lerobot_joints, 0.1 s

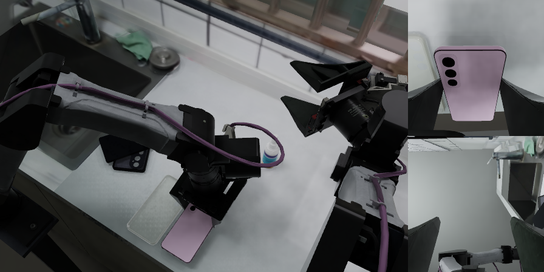R joints 5 102 61 40 -57 90, 423 -114 264, 48 88 0, -1 0 -100, 87. L joints -58 124 97 -57 -6 -58, 210 -54 37, 14 -4 -99, 0 -100 4, 68. Camera -59 -235 769, 48 31 -82, 55 -84 0
{"right_j1.pos": 4.7, "right_j2.pos": 101.7, "right_j3.pos": 61.4, "right_j4.pos": 40.2, "right_j5.pos": -56.7, "right_j6.pos": 90.4, "right_grip.pos": 100, "left_j1.pos": -58.1, "left_j2.pos": 123.6, "left_j3.pos": 97.2, "left_j4.pos": -57.3, "left_j5.pos": -5.6, "left_j6.pos": -58.2, "left_grip.pos": 79}

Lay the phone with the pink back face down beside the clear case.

{"right_j1.pos": 4.7, "right_j2.pos": 101.7, "right_j3.pos": 61.4, "right_j4.pos": 40.2, "right_j5.pos": -56.7, "right_j6.pos": 90.4, "right_grip.pos": 100, "left_j1.pos": -58.3, "left_j2.pos": 125.1, "left_j3.pos": 98.0, "left_j4.pos": -57.6, "left_j5.pos": -5.6, "left_j6.pos": -58.3, "left_grip.pos": 32}
